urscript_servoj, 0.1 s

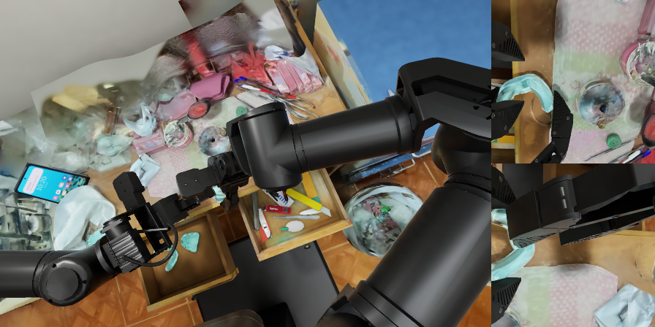R joints 93 -117 -76 -137 -57 49 21, 305 -83 56, -1 44 -90, 100 2 0, 83. L joints 85 144 64 -145 156 -32 56, 291 -46 94, 18 -36 -92, 7 -93 37, 52. Camera 178 -237 769, 22 9 -97, -36 -92 -16
servoj([1.6174, -2.0374, -1.3331, -2.3931, -0.9971, 0.8474, 0.3685]) # right
rq_move(59) # right
servoj([1.4833, 2.5149, 1.1087, -2.5246, 2.7249, -0.5651, 0.9809]) # left
rq_move(131) # left

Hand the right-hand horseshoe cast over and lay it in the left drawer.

servoj([1.6179, -2.0369, -1.3336, -2.3938, -0.9991, 0.8483, 0.3663]) # right
rq_move(100) # right
servoj([1.5036, 2.5411, 1.0993, -2.5140, 2.7090, -0.6032, 0.9800]) # left
rq_move(133) # left
